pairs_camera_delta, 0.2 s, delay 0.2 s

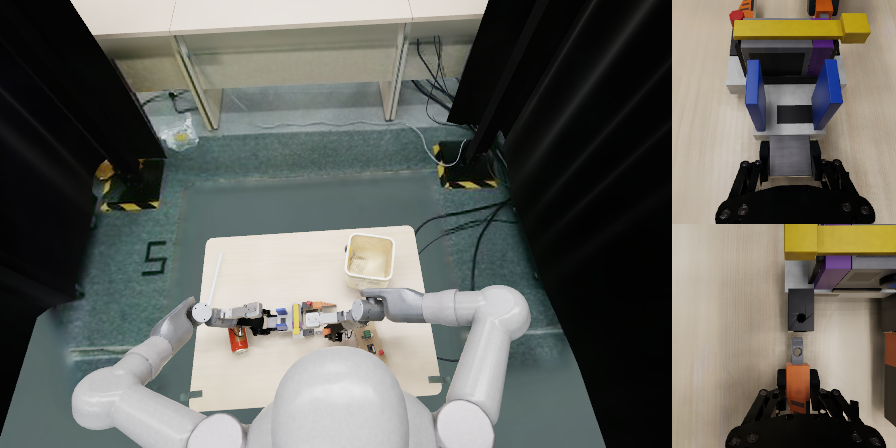R -25 358 1244, -47 45 76, -9 -88 47, 20. L -217 334 1265, 78 23 58, 8 88 -47, 36. Camera 1299, -2 -46 -89

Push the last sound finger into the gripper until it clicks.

R: position x=-3 y=-1 z=+0 rotation rx=-0.4 ry=+0.0 rz=+0.0 grip=-20 | L: grip=-36
